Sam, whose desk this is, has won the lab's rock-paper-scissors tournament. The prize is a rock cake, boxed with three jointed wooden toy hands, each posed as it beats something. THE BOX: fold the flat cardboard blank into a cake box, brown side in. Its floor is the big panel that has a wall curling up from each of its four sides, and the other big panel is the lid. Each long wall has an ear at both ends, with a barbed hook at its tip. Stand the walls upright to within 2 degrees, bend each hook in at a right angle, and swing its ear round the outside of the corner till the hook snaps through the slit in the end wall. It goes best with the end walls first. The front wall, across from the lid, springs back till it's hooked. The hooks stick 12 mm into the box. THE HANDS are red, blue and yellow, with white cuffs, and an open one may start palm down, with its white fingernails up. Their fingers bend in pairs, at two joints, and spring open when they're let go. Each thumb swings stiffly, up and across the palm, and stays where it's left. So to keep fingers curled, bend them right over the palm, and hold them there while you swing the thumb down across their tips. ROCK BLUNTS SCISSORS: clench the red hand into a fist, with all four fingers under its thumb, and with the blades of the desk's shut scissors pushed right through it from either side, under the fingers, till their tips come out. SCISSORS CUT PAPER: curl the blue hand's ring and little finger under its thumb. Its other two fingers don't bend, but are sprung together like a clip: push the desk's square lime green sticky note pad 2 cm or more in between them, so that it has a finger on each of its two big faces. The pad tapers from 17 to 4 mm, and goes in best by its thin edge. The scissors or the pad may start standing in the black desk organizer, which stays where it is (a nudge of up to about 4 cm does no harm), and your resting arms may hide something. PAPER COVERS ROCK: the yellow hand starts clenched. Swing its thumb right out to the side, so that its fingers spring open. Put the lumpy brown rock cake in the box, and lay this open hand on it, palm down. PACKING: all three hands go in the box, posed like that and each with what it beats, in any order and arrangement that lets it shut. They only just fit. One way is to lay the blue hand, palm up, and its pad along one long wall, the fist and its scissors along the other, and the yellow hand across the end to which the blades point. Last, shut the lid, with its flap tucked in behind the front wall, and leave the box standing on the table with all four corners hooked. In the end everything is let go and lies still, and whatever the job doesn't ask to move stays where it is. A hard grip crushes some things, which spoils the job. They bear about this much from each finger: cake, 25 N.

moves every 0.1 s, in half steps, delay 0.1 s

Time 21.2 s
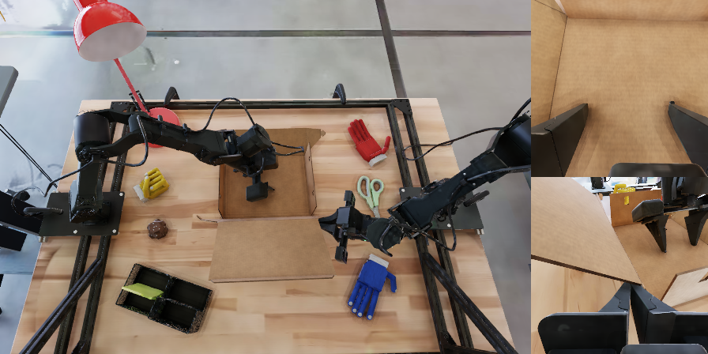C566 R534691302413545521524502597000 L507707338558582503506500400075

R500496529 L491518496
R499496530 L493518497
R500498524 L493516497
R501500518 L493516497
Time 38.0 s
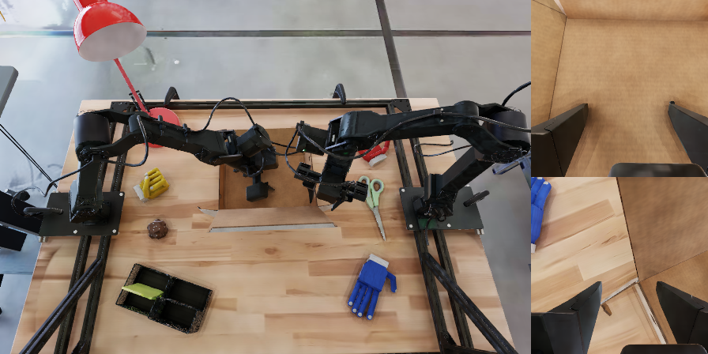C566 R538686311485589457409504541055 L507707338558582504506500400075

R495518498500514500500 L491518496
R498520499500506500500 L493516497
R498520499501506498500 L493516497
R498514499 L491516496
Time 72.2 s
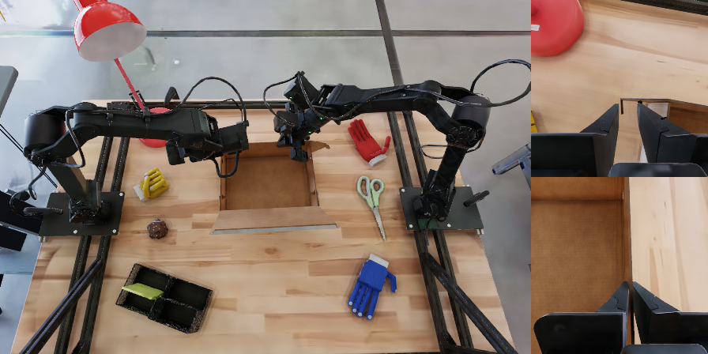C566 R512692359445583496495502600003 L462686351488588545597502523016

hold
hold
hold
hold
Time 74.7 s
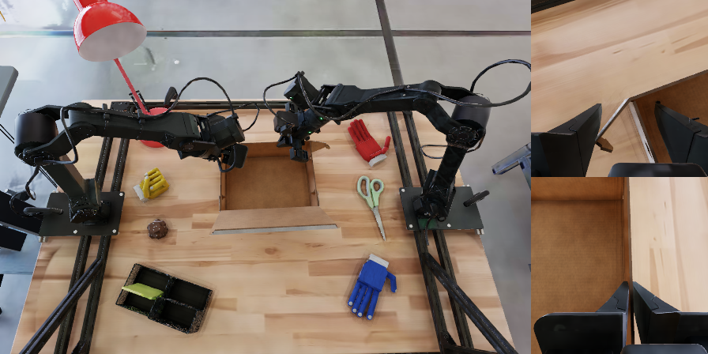C566 R512692359445583496495502600003 L470693353510590543596502474047

L501500494500470500485
L501502494500470500489
L502502496500476500486
L503500497500480500491
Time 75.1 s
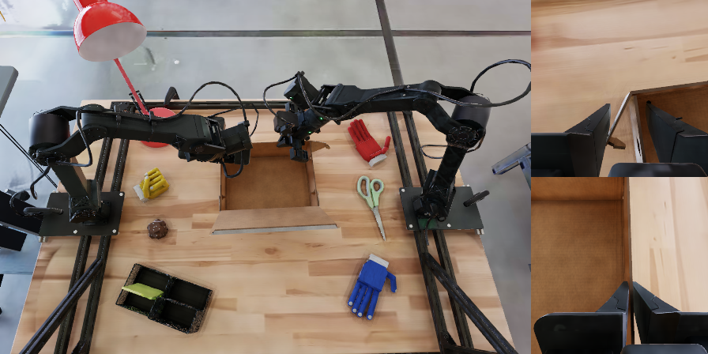C566 R512692359445583496495502600003 L471693352501589545600502494030

L503500497500486500489
L504500500500488500493
L504500500500492500491
L503500499500494500494
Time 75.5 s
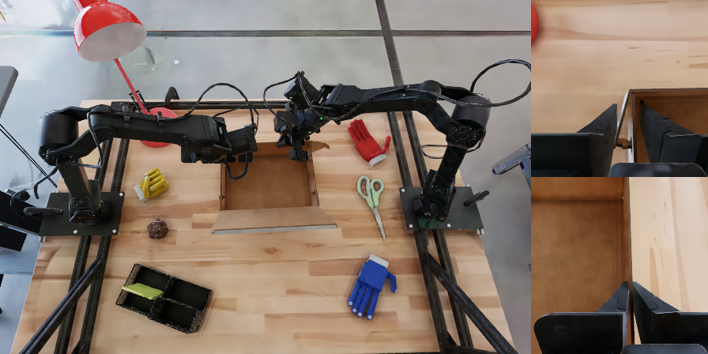C566 R512692359445583496495502600003 L471693351496589544600502504018

L503500499500498500493
L504500500500500500495
L505500498500500500489
L504500500500500500491
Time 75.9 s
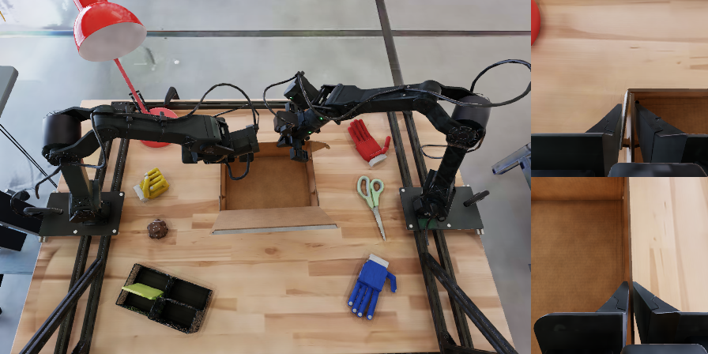C566 R512692359445583496495502600003 L472693351495589544600503506008

hold
hold
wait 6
R506494501500500500524
R512486499498500499524
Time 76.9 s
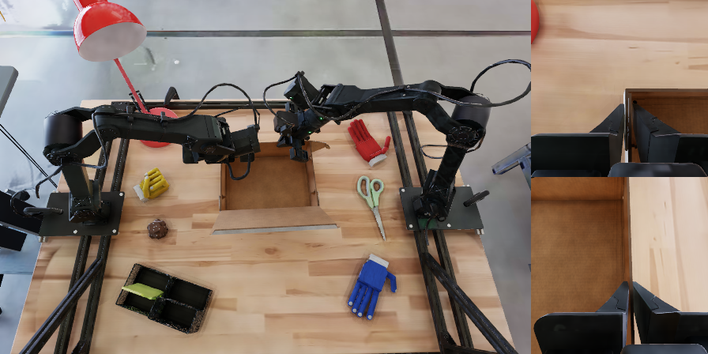C566 R512692359445583496495502600005 L472693351495589544600502506006

R515480500500500500518
R515474500
R515472500
R517474501
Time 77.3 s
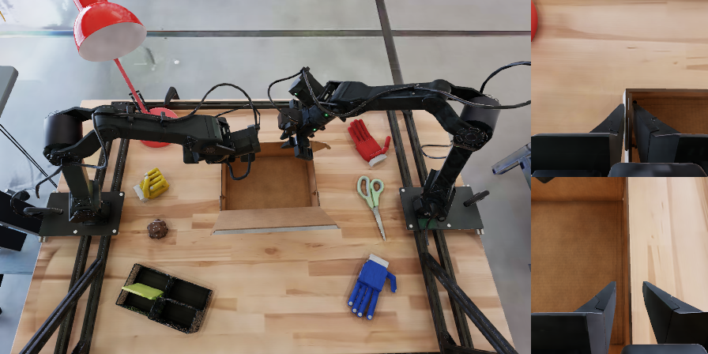C566 R515688359445583496495502600025 L473693351496589545600502506006

R513480501
R504478500
R500472500
R498466499
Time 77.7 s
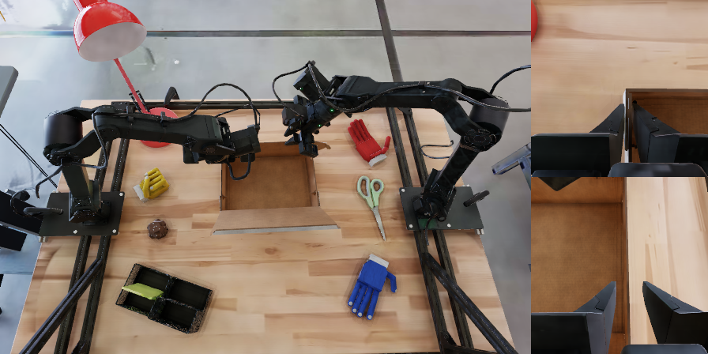C566 R517685360445583496495502600025 L473693351496589545600502506006

R498478499
R499484502
R499484502
R499486502499500502490
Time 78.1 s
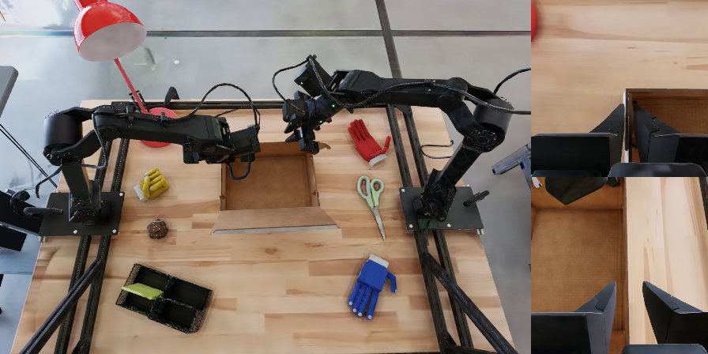C566 R517680359445583496495502600025 L473693351496589545600502506006

R500492500499500502490
R500496500500500500494
hold
hold
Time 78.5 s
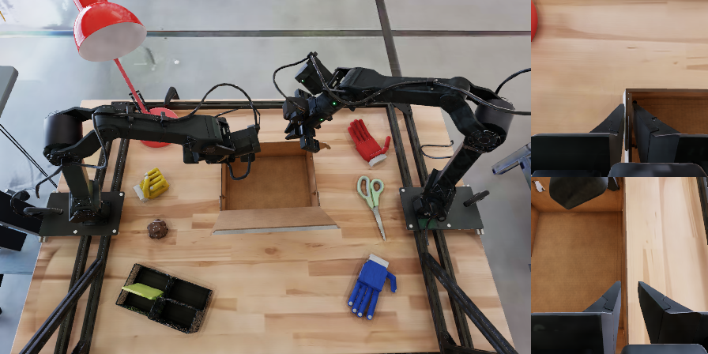C566 R517678360445583496495502600016 L473693351496589545600502506006

hold
hold
R504500500500504500500
R518500495497512497500
R537502491495524491500
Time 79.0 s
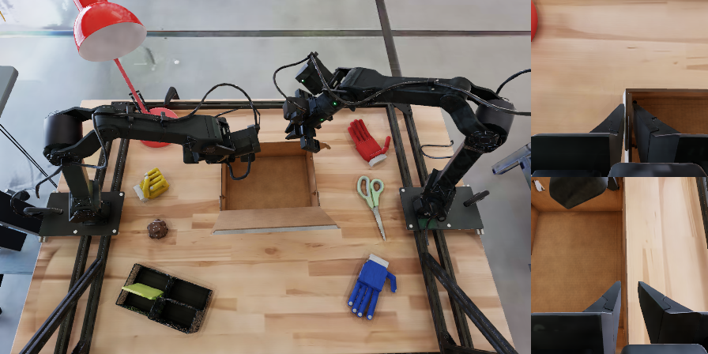C566 R518678359445583497497502600016 L473693351496589545600502506006

R555504490494536489500
R569506488496546489500
R578508487496550489500
R583510487495552491500
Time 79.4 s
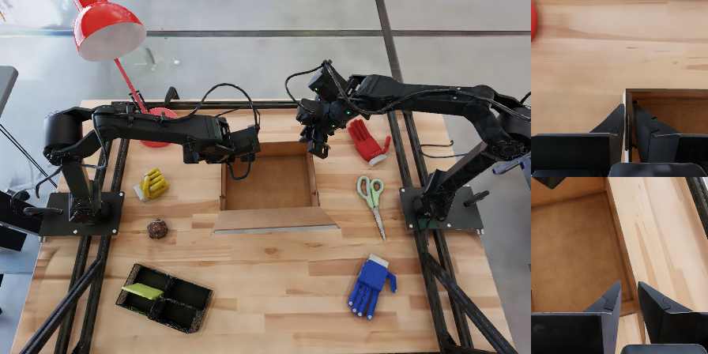C566 R530679357452587508523504597016 L473693351496589545600502506006

R584512490497552492500
R578512492500550496500
R569512494502544496500
R553510495503534499500
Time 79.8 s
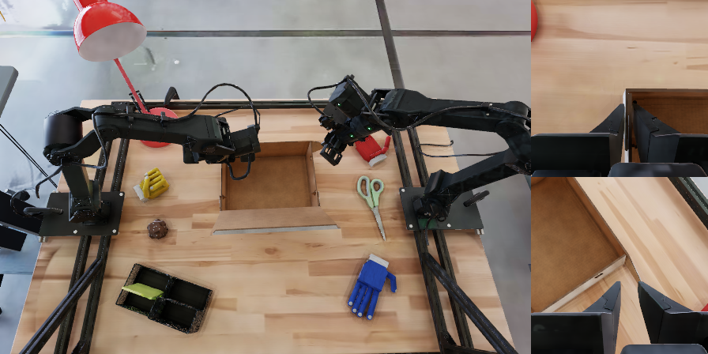C566 R546681355461589522555503583016 L473693351496589545600502506006

R532506497503520499500
R513502500500508500500
hold
hold
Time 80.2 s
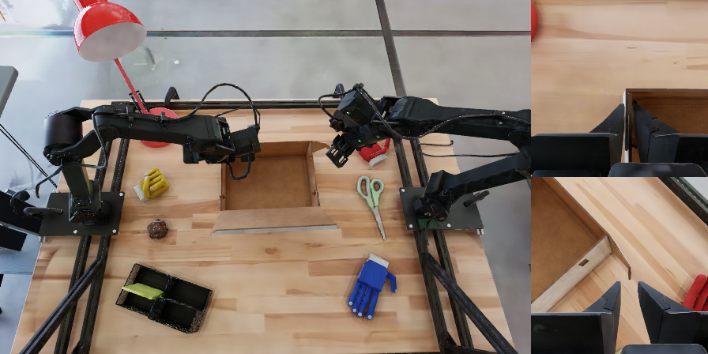C566 R551682355465589528565502576016 L473693351496589545600502506006

hold
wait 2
R498512504
R498524505500498500500
R495530506
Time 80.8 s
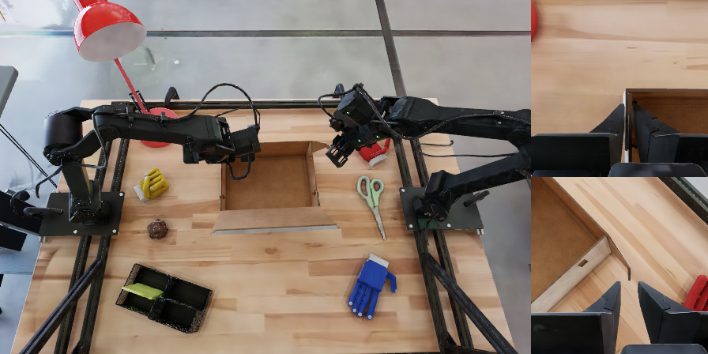C566 R551682355465589528565502576016 L473693351496589545600502506006

R496530505500496500500
R495530506
R497528507501496498500
R495524506
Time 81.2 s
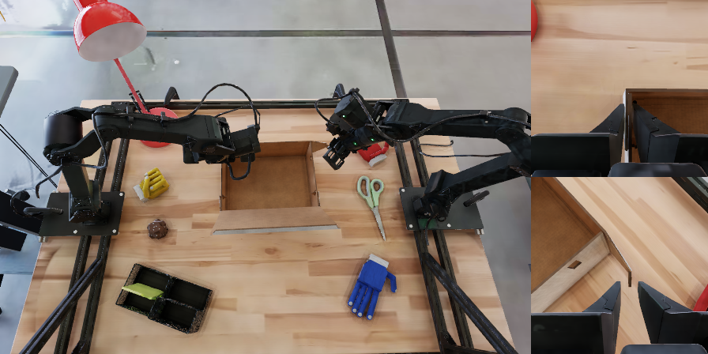C566 R550689356464589527563502577016 L473693351496589545600502506006

R493522506
R497514503
R498504499
R500502500498500499484
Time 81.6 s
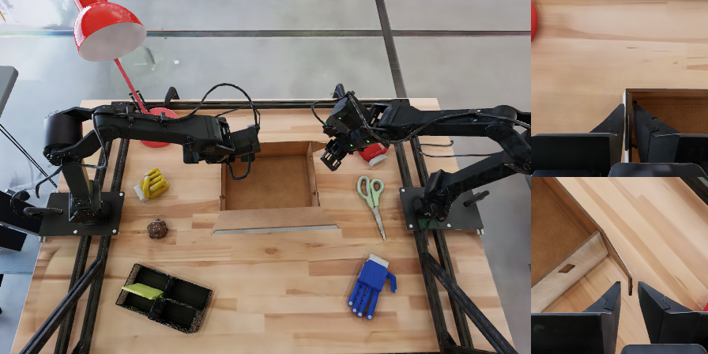C566 R549692357464589527562501578016 L473693351496589545600502506006

R500502500500500500484
R500500500500500500494
hold
hold
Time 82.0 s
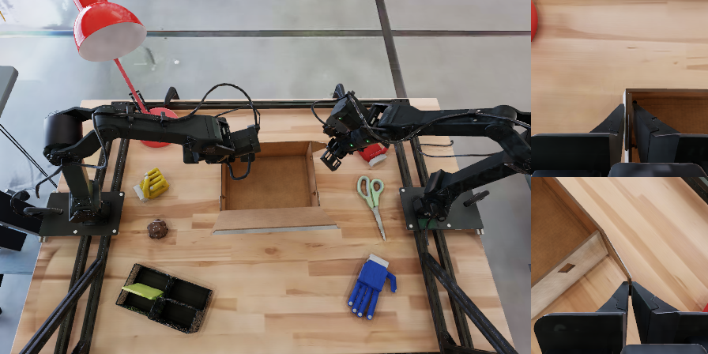C566 R549692357464589527562501578003 L473693351496589545600502506006

hold
R500500500500512500498
R498500499500526500498
R499500497500536500498
R499500497500538500498
R496502498500538500498
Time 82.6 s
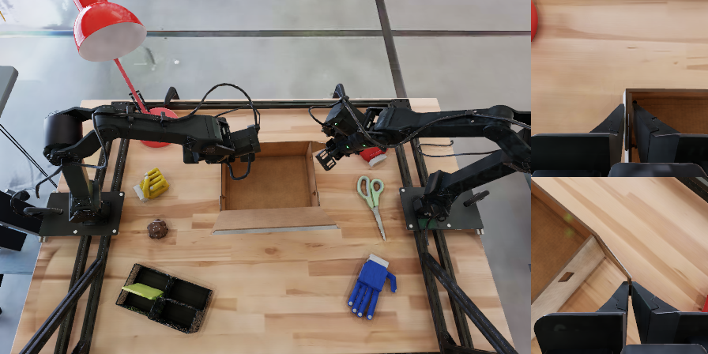C566 R549692357470590533575501566003 L473693351496589545600502506006

R496500498500540500498
R498500499500540500498
R498502499500540500498
R496500498500540500498
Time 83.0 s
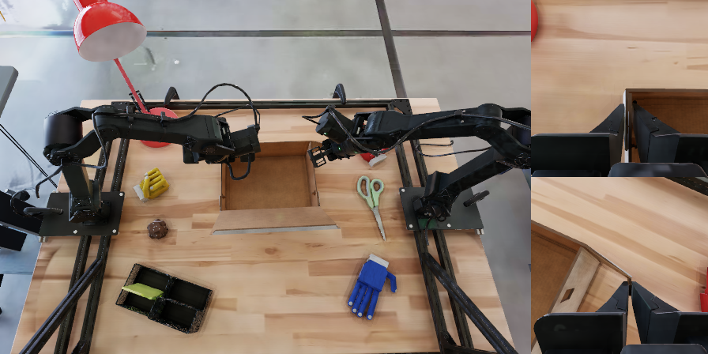C566 R549692356479589539589501545003 L472693351496589545600502506006

R496500498500540500498
R496502498500538500498
R497500501500540500498
R497500501501540498498
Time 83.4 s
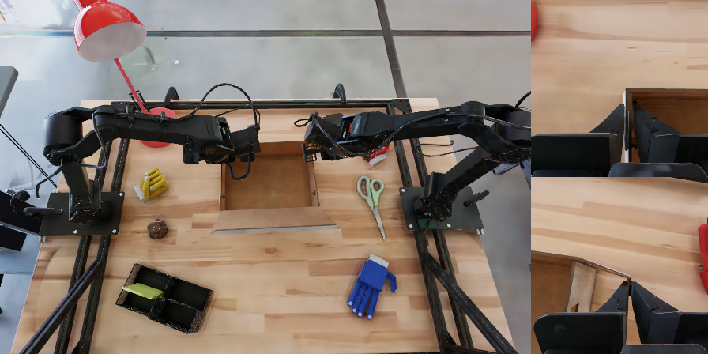C566 R548692356492589544599501516003 L472693351496589545600502506006

R497500501501540498498
R497502501500536500498
R497500501500532500498
R500500500500518500498
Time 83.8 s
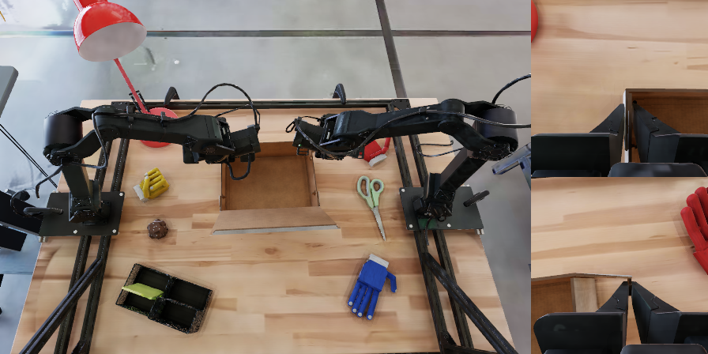C566 R547692356505589545599500489003 L472693351496589545600502506006

hold
R500502500501498498514
R500502500501498498508
R503502499500500500505
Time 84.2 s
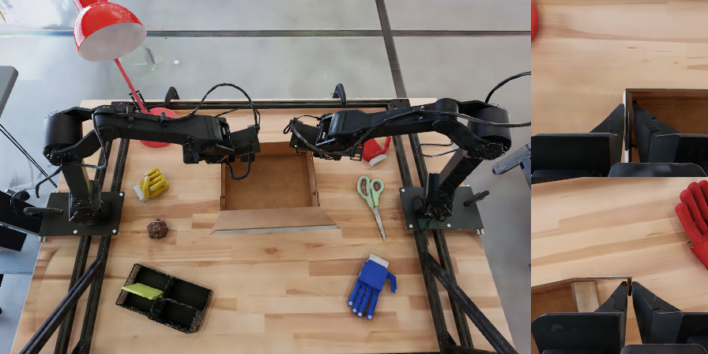C566 R547692356508589545599500484008 L472693351496589545600502506006

hold
hold
hold
hold
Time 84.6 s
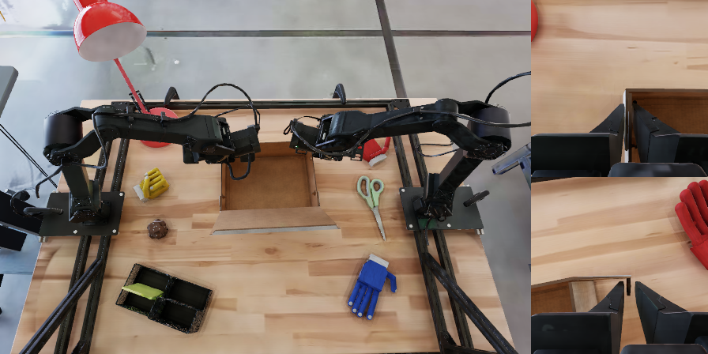C566 R547692356508589545599499485010 L472693351496589545600502506006

R498486499
R497476501500498500500
R497470501
R500470500
R498474499500498500500
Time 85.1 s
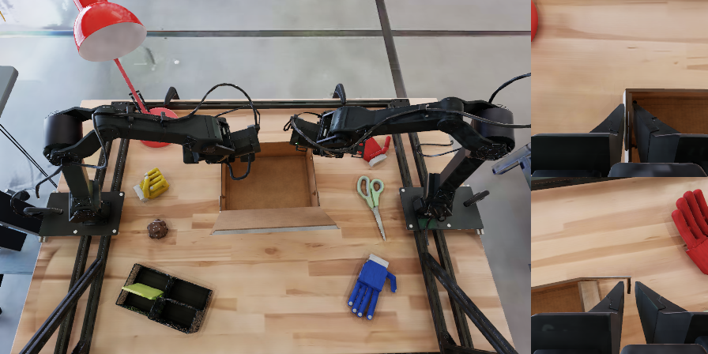C566 R547688356507589545599500485010 L472693351496589545600502506006

R496486500500490500510
R492496503498482499510
R492500503498480499507
R492500503500480500500
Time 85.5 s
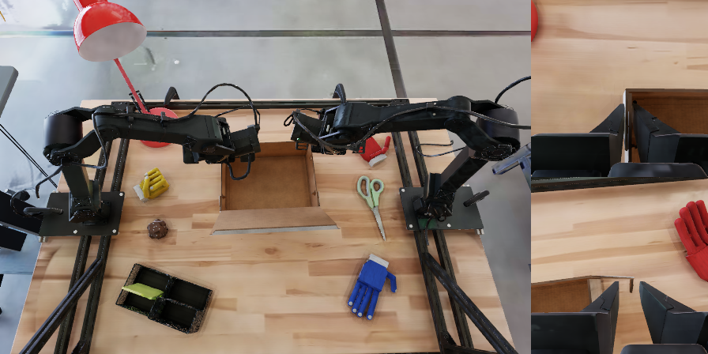C566 R546685356503589545600499493020 L472693351496589545600502506006

R495500502500488500500
hold
hold
hold
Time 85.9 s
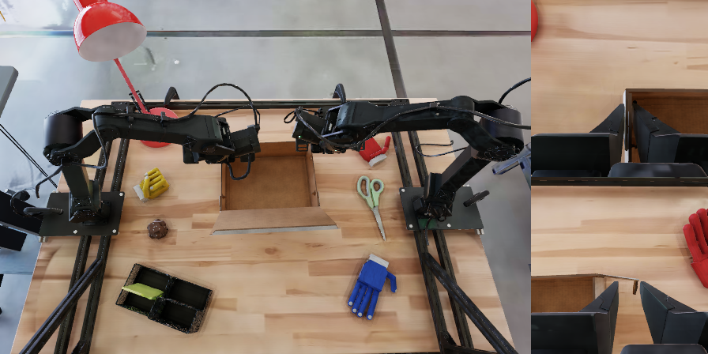C566 R545685357500589545600500501020 L472693351496589545600502506006

hold
R493500501500484500510
R485500504500468500510
R482500505498460499515
R482498505498460499510
R482500505500460500515
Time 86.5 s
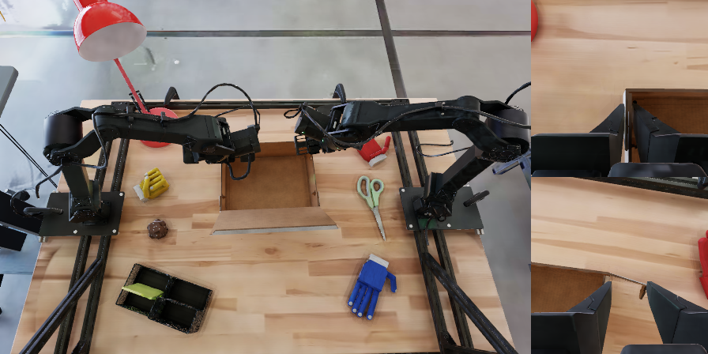C566 R542685357492590544598500518033 L472693351496589545600502506006

R482500505500460500510
R482500505498460499516
R482500505498460499511
R488508503500472500510
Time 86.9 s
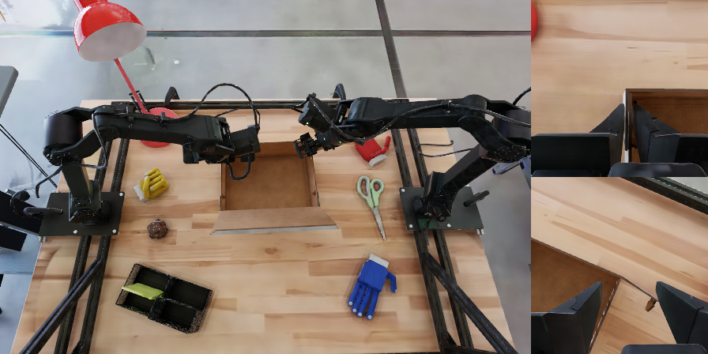C566 R538685359479590538588501547054 L472693351496589545600502506006

R493518501500486500500
R496522498500494500500
R499520502501494498500
R500512500
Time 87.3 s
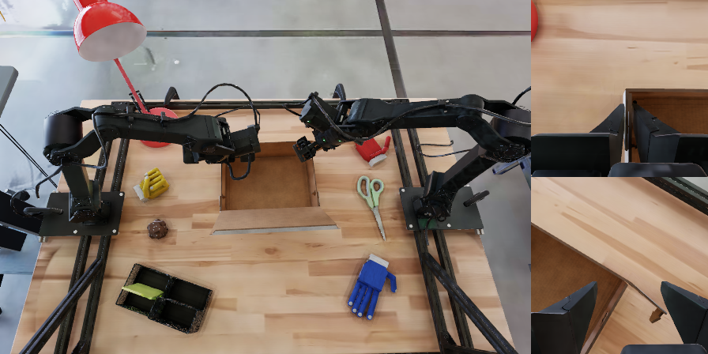C566 R536688359475590535583501556061 L472693351496589545600502506006

R500512500
R500514500
R500516500
R503514499
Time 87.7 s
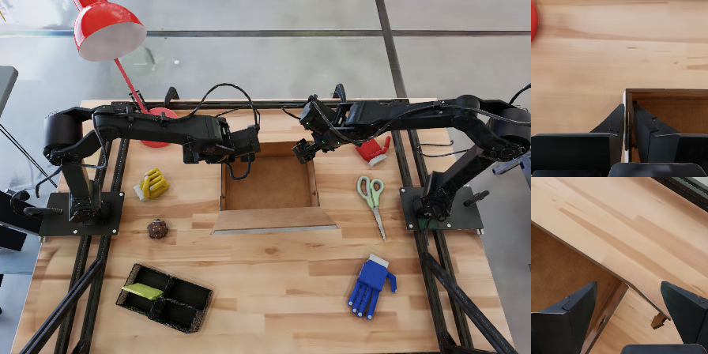C566 R536690359475590535582501557061 L472693351496589545600502506006

R503508499
R502504496498510499495
R502502495498518499495
R502500495500526500488
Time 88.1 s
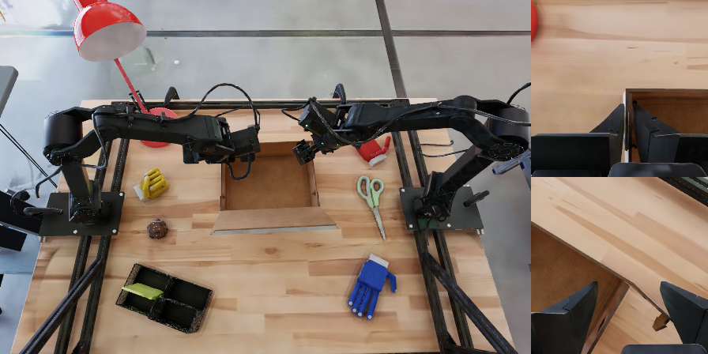C566 R537691359476590536584501554059 L472693351496589545600502506006

R505502494500530500490
R503502493500526500494
R503502493500526500490
R503500493500530500491
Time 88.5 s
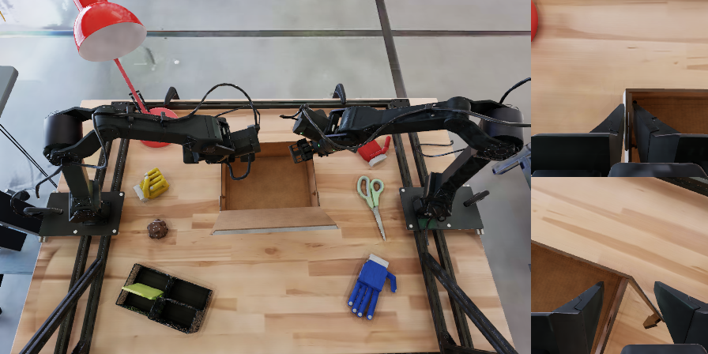C566 R537691357483590540593501537046 L472693351496589545600502506006

R501500494500532500485
R501502494500530500490
R500502496500526500487
R497502497500522500492
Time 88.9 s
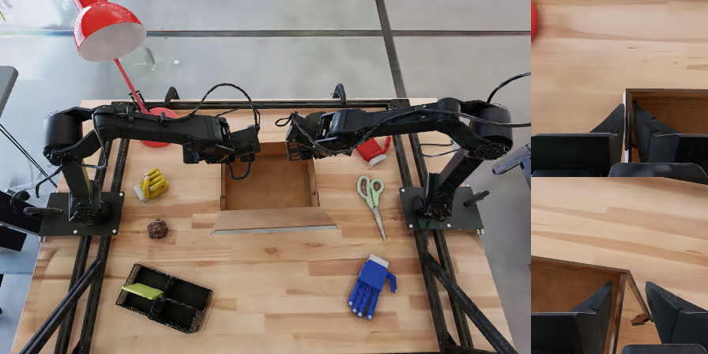C566 R537691356492590543598500518030 L473693351496589545600502506006

R497500497498516499489
R497500497500512500493
R498502499500510500490
R496502498500508500494
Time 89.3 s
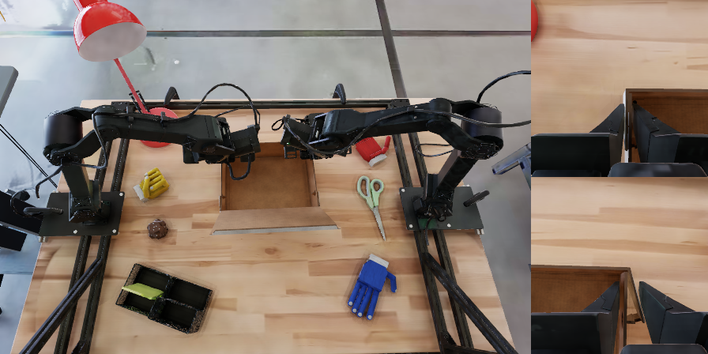C566 R537691356497590544600500507017 L473693351496589545600502506006

R496500498500504500493
hold
R498500499500498500489
R496500498500500500490
